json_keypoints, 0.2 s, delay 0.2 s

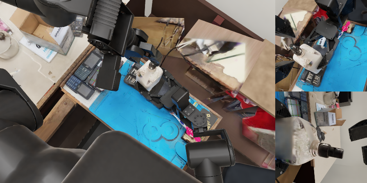R 322 136 119, 16 93 -34, 99 -17 0, 74. L 323 143 263, 21 -31 -93, -34 87 -37, 55. Camera 144 42 870, 14 11 -98, 61 -79 0
{"right": {"points": [302.8, 24.2, 159.8, 275.7, 143.5, 119.3, 368.1, 127.6, 119.3]}, "left": {"points": [297.3, 180.7, 374.2, 310.3, 175.5, 249.3, 335.5, 110.8, 277.0]}}

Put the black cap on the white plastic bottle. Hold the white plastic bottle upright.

{"right": {"points": [302.9, 24.1, 159.8, 295.8, 139.9, 119.3, 348.3, 130.9, 119.3]}, "left": {"points": [326.4, 154.6, 384.4, 314.2, 167.4, 259.8, 354.9, 104.2, 272.6]}}
